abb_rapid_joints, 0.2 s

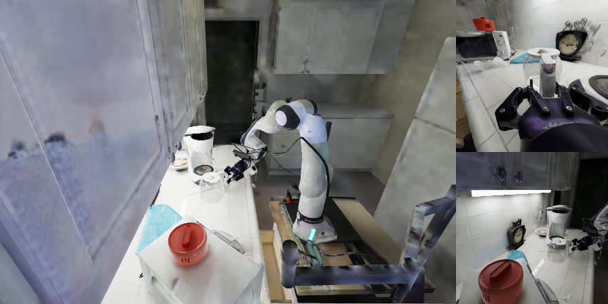R joints -39 14 -19 -137 77 95 32, 430 -231 281, 73 63 -26, 64 -76 -3, 52. Camera 454 827 999, -3 -89 -45, -100 4 0
MoveAbsJ [-39.3,13.8,-19.4,-136.6,77.5,95.2,31.6], vmax, fine, tool0;
g_MoveTo 51.9;

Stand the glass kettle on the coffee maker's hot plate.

MoveAbsJ [-40.1,16.0,-19.2,-135.0,79.4,92.6,29.3], vmax, fine, tool0;
g_MoveTo 51.8;
